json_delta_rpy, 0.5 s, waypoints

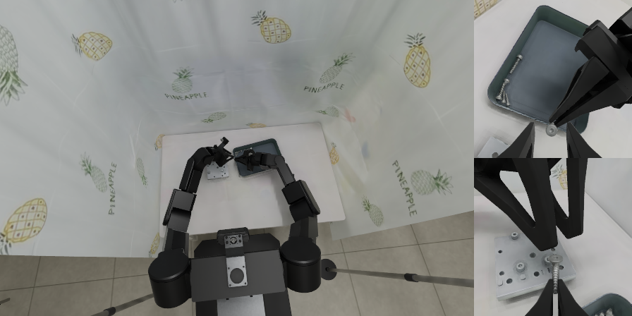R 524 -45 125, 29 90 -33, 96 -29 6, 4. L 531 -15 166, 21 -73 -65, -85 -47 26, 25. Camera 30 -17 1292, 40 -2 -92, -10 -100 -2

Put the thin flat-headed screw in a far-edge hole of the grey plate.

{"right": {"grip": 0.00}, "left": {"position": {"x": -2.9, "y": -6.5, "z": -18.7}, "rotation": {"roll": 0.1, "pitch": 0.4, "yaw": 0.1}, "grip": 0.26}}
